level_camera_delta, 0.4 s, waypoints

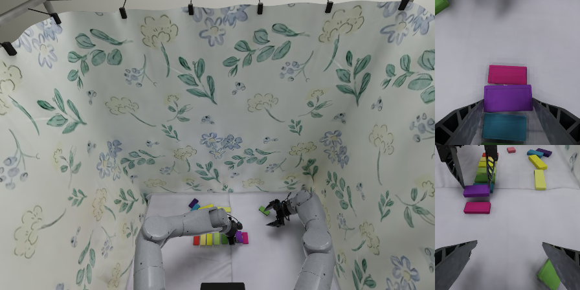R 230 1168 535, -71 71 1, 1 0 100, 78. L 63 1213 451, 43 90 3, 9 -1 -100, 58. Camera 1254, -2 73 68, 100 3 0

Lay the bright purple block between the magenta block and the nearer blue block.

R500500500500500500501 L499515502500510500459
